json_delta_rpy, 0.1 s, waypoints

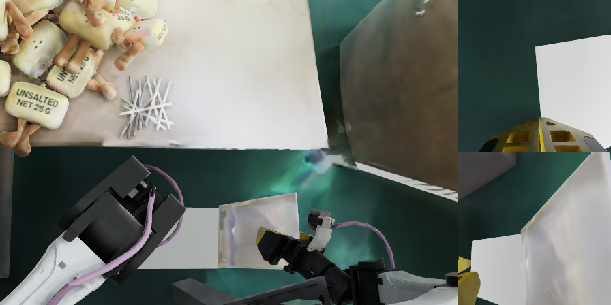R 73 -376 -234, 67 32 -67, -21 -79 -58, 87. L 136 -104 -317, -11 -32 -94, -26 -91 33, 0. Camera 149 -26 710, 11 -29 -95, -21 -94 26

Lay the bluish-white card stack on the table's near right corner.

{"right": {"position": {"x": -6.2, "y": -13.6, "z": -4.8}, "rotation": {"roll": -1.2, "pitch": 2.1, "yaw": 0.1}, "grip": 0.91}, "left": {"position": {"x": -1.3, "y": 2.1, "z": -4.1}, "rotation": {"roll": 0.2, "pitch": -0.4, "yaw": -0.7}}}
